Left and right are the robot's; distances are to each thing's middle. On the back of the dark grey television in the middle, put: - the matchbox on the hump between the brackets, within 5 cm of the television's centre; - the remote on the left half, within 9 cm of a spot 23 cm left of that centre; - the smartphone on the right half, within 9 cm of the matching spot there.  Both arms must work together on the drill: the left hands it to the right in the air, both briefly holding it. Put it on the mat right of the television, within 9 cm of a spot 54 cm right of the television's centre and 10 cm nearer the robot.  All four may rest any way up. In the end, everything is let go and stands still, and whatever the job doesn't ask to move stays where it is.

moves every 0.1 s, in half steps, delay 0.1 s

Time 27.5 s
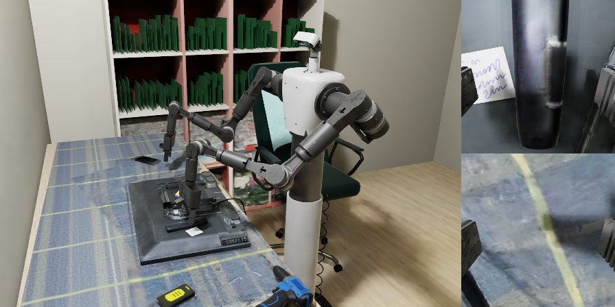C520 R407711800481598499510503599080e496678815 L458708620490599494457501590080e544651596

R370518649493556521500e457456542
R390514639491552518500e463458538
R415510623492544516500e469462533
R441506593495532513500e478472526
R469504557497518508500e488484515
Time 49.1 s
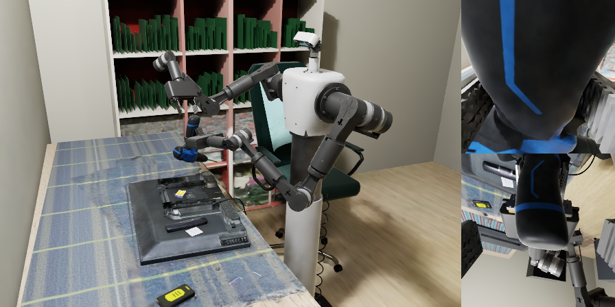C520 R455618696532579448574513565079e476627765 L456646692437516576577500564053e569682610

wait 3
R505508493
R509518486
R510524484 Le495492473
R510524484 Le493490466
R510524484
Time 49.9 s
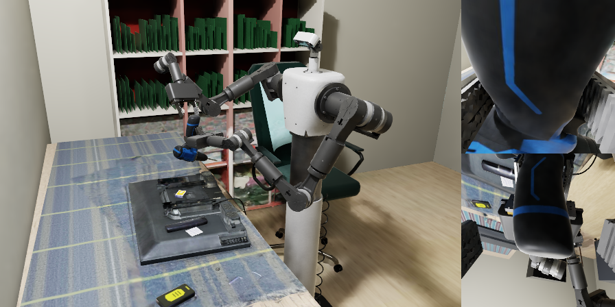C520 R456620694531579448574513565079e477629764 L456645692436515576576499565053e569682608

R510524484
R509524486
R509522486 Le494490475
R510524484 Le493488472
R510524484
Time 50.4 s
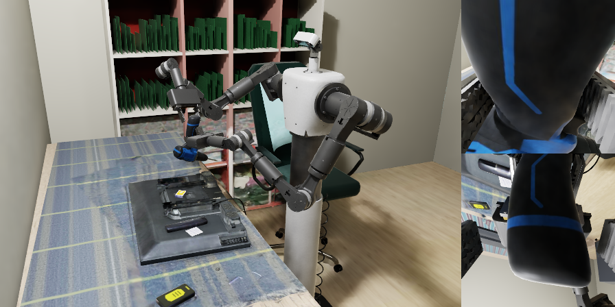C520 R458626690531579448574513565079e480633763 L456645692436516576577499564053e568680604

R512524485
R512522485
R509522486
R509520488e501512509 Le496492482
R508516490e498510510 Le495490479
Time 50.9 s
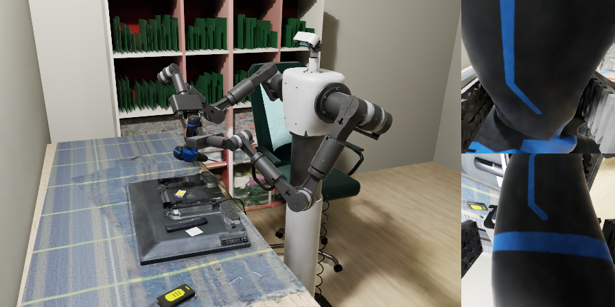C520 R461631686532579448574513566079e482637762 L456645692437516576577499564053e567680602

R501508498500498500460
R500502500498500499460
R500500500500500500460
R500502500500500500460
R500500500500500500460
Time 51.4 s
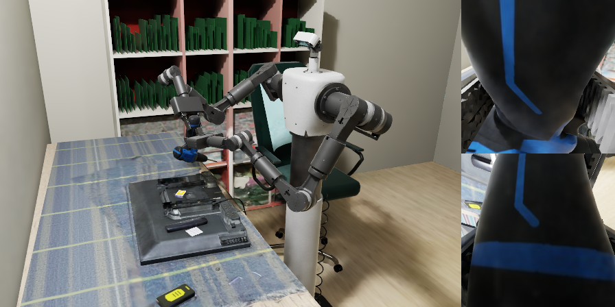C520 R462633685532579448574514566055e482638763 L456645692436516575576499565053e567679600

R500500500500500500460
hold
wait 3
L500500500500500500528
L500500500500500500528
L500498500501500498522
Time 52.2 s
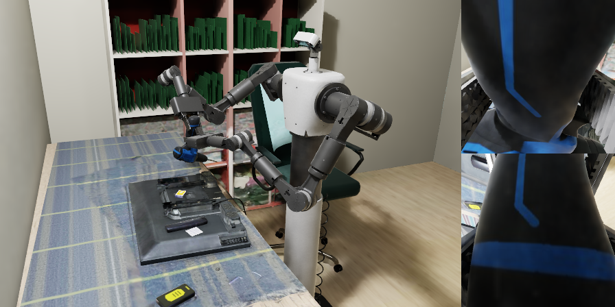C520 R462634686532579448574513566055e482638763 L456645692436515575576500565068e567679600

hold
hold
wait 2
R496496505 L506500496
R493494508 L508498490
R490492509 L509496488
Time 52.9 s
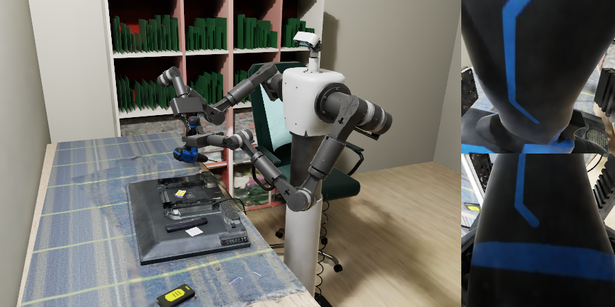C520 R461634686532579448574512566055e482638763 L456644692436515576577500564080e567678600

R490492509 L509498488
R493492508 L508498490
R496496505 L505500493
R493488508 L507492492e501494479
R491478512 L511484487e499490474
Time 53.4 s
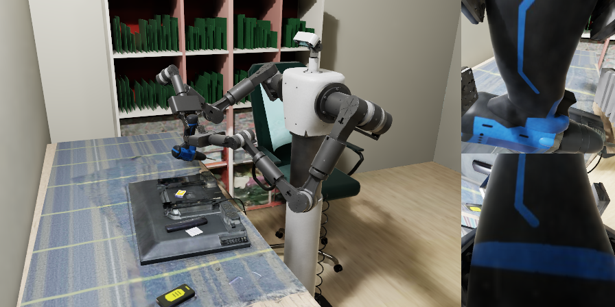C520 R459632688532579449575512566055e480637764 L458642689436515575576499565080e567678598

R490474511 L511480483
R490480509 L509482488
R494490504 L505492493
hold
hold
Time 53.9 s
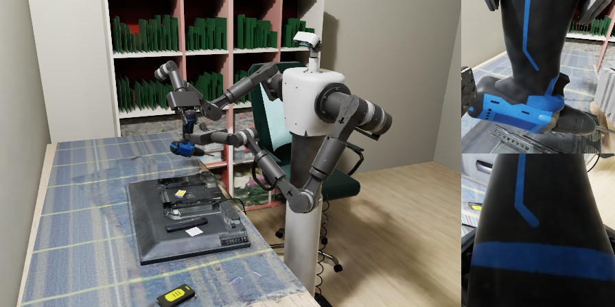C520 R457628690532579448575512565055e479634765 L460639687436515576576499564080e567677594

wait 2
R497502503e499500502
R486510510501500503490e498502506
R470520519502500507490e496504511
R453532530505498510490e492504516
R443542541507498511490e490506522
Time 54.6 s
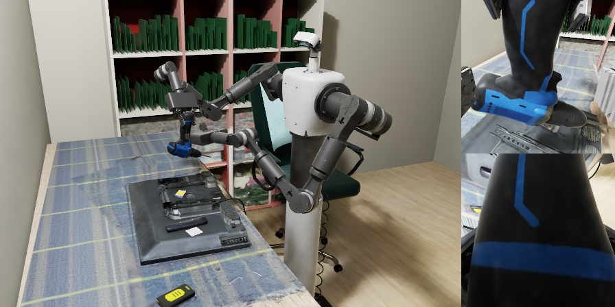C520 R453631693530581450573514566055e478634766 L460639687436516576576499565080e568677594

R432550552509498512490e489508526
R425558567510496512490e489510530
R423564579510494512490e487510536
R421568590512492513490e486512540
R420572603517490512490e485510541
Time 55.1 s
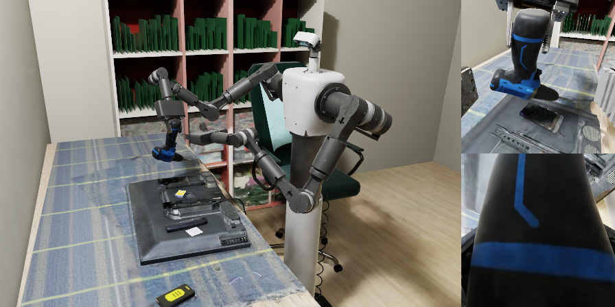C520 R435645709522588458567517572055e475636774 L460639687436516576576499565080e568677594

R425574615518490509490e486508544
R432572624519488507490e486510544
R439572633519486505490e488510547
R449568637520484503490e489510547
R458566640521482501490e489510547
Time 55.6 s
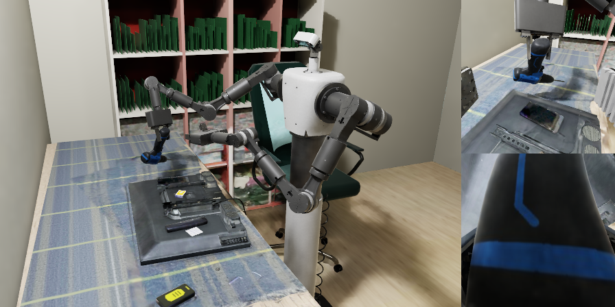C520 R417664740518595476555510583055e472639784 L460639687436516576576499565080e568677594

R469560640520482499490e491508548
R478554639519484494490e492508546
R485546635516484491490e493504544
R491540624514484490490e494504540
R497534614513484492490e495506537
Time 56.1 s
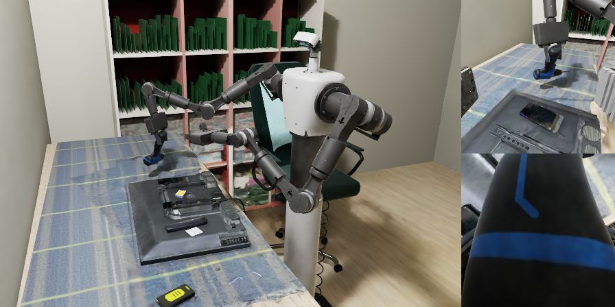C520 R410678776524597496538494592055e470640796 L460639687436515576576499565080e568677594

R502526601512486491490e497506533
R506520585510490491490e498502529
R507516568507492492490e498502523
R505512551505494493490e498502516
R504506529e499500508
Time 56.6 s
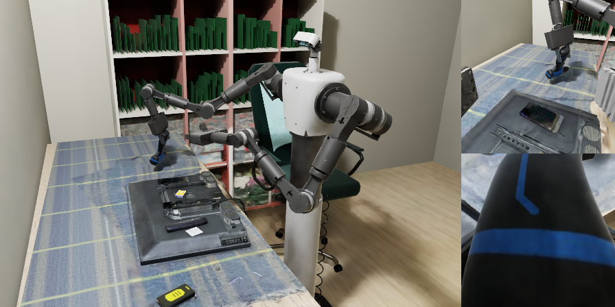C520 R411684798531595508525484595055e469641803 L460639687436515576576499565080e568677594

R502502511e501502504
hold
hold
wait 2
R509508499503502503490
R516518497506502506490
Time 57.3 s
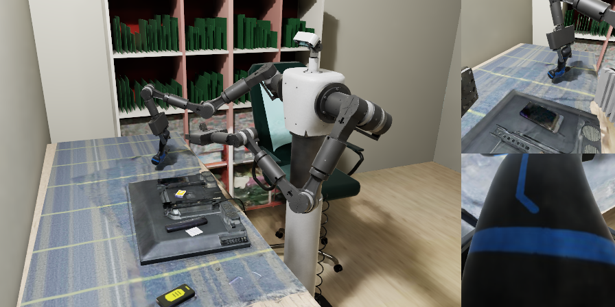C520 R412685801532595508525483595055e470642804 L460639687436515576576499565080e568677594

R520524497506502506490
R521524495506502506490
R520524497506502506490
R522524497506502506490
R520522497506502506490
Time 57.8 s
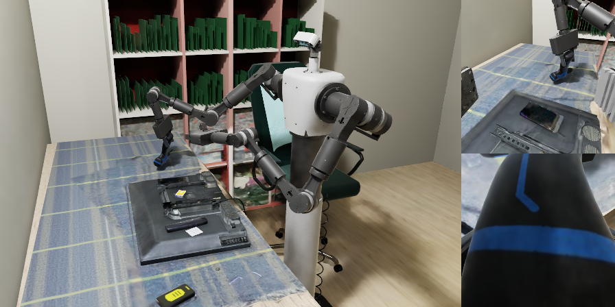C520 R416689800526596513529479594055e475653804 L460639687436515576576499565080e568677594

R520518497504502506490
R525516496502502505490
R527514497502502505490
R527516495503500503490
R527516495503500503490
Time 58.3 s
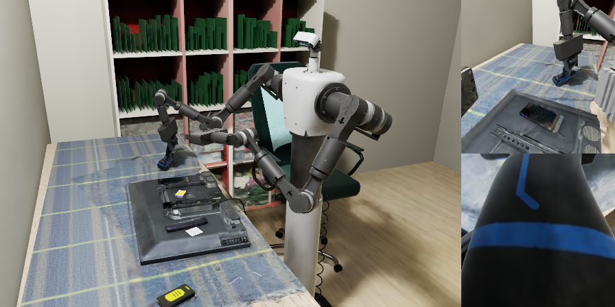C520 R422693799521596516531478592055e481662804 L460639687436515576576499565080e568677594

R522512497
R520512497501502503490
R523514495
R527516495
R527516495498502499490
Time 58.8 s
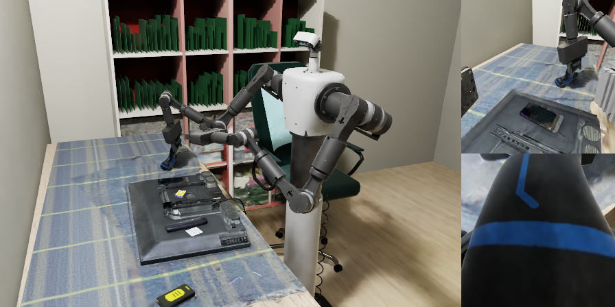C520 R427695798518597517533478592054e486668804 L460639687436515576576499565080e568677594

R527516495
R525514496
R524518498497502501490
R524520498
R525520496497502503490
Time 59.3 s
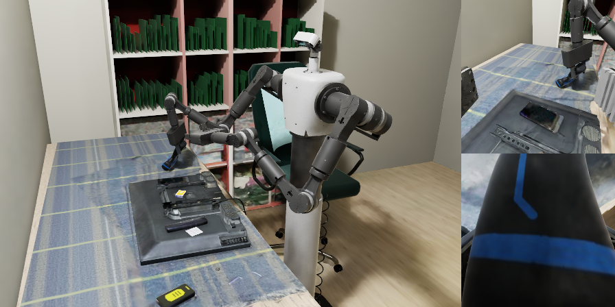C520 R433698797517597515535480591054e491673804 L460639687436515576576499565080e568677594

R525522496
R525522496497502501490
R525522496497504501490
R525522496497502501490
R520520497497502501490
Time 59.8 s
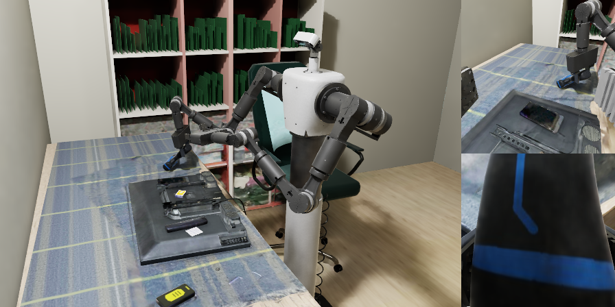C520 R439703796516598512537483591054e497679804 L460639687436515576576499565080e568677594

R518522498497502503490
R518526498496502505490
R518528498498502506490
R518528498498502506490
R518528496497502508490
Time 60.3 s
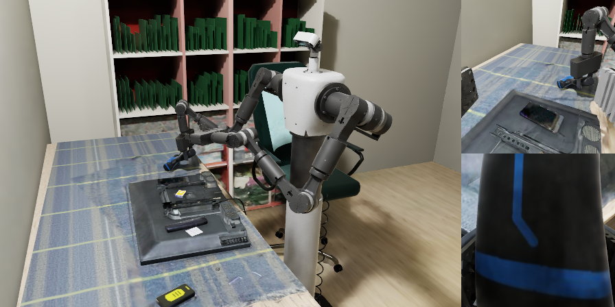C520 R443709795512599509541487590054e504684803 L460639687436516576576499565080e568677594

R518528498495502507490
R515524499
R513524498498500506490
R510528497497500509490
R511530500495502507490e537520515
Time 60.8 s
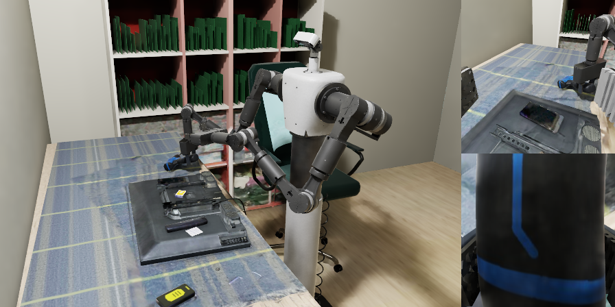C520 R446715794505600506543492590054e512689803 L460639687436516576576499565080e568677594

R513532500495500507490e536520519
R510532502497498508490
R508520501
R506510500499500502490
R504508499
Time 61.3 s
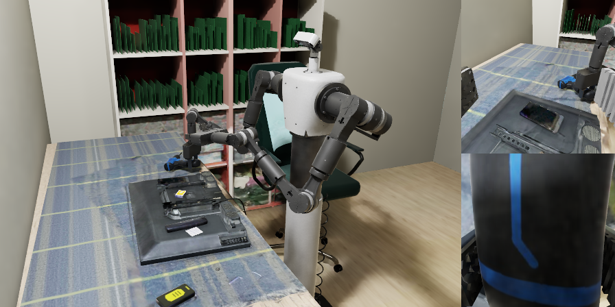C520 R448721794499600503543497590054e520694806 L460639687436516576576499565080e568677594

R503510499499500504490
R503510499
R504510499501500503490e511506517
R502508501501500504490e510504520
R503506503501498503526
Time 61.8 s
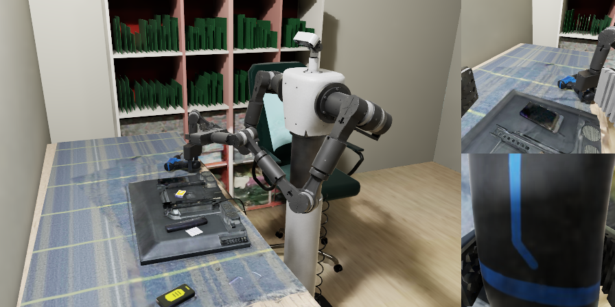C520 R448723794496600503544500590054e523695806 L460639687436515576576499565080e568677594

R504504501500500500526
R500502500500500500522
hold
hold
hold
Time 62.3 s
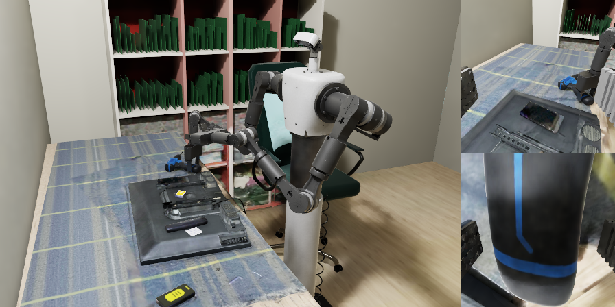C520 R448723794495600503544500590079e523695808 L460639687436515576576499565080e568677594

hold
R502488501
R502476501
R498470499
R498470499
R498470499
R497482501e486494516
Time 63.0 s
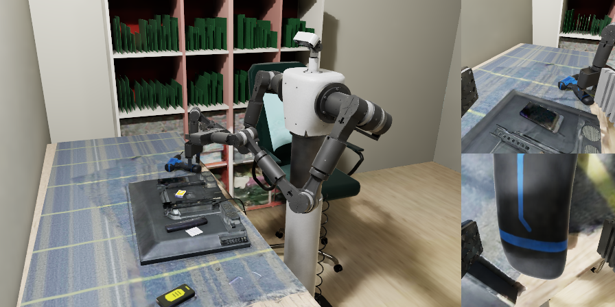C520 R449718794496600503544499590079e521694808 L460639687436515576576499565080e568677594

R497482501e484492520
R499476504
R497470501
R498470499
R498470499
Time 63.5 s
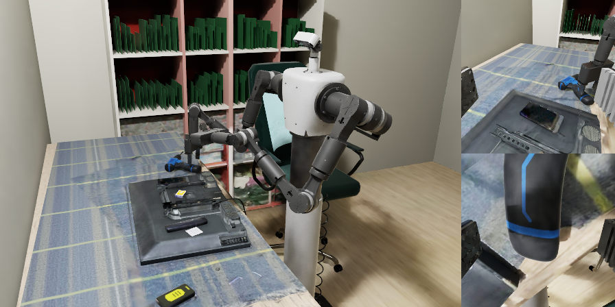C520 R449712794496600503543499590079e517692811 L460639687436515576576499565080e568677594

R498482499
R497494501e491496514
Re495498515
hold
hold
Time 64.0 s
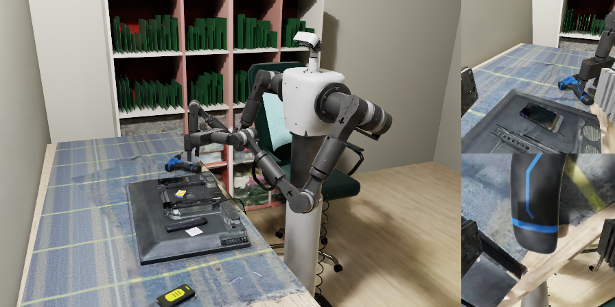C520 R449709794495600503543500590079e515691812 L460639687436515576576499565080e568677594

hold
hold
hold
hold
hold
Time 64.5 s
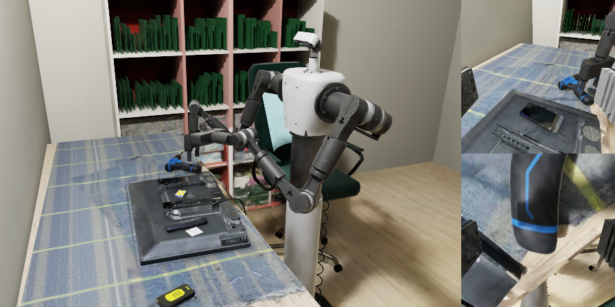C520 R449709794495600503543500590079e515691812 L460639687436515576576499565080e568677594

hold
hold
hold
hold
hold
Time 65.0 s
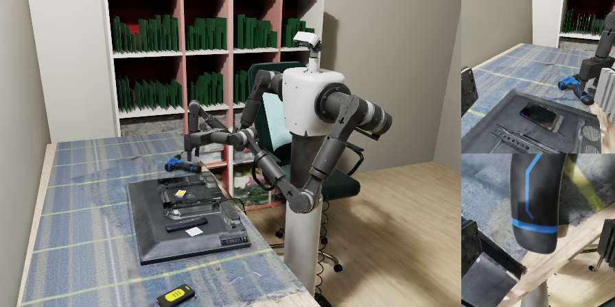C520 R449709794495600503543500590079e515691812 L460639687436515576576499565080e568677594

hold
hold
hold
hold
hold
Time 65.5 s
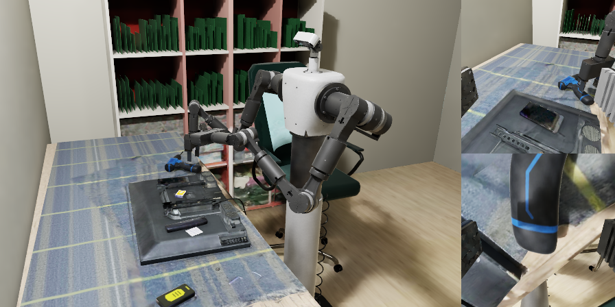C520 R449709794495600503543500590079e515691812 L460639687436515576576499565080e568677594

done
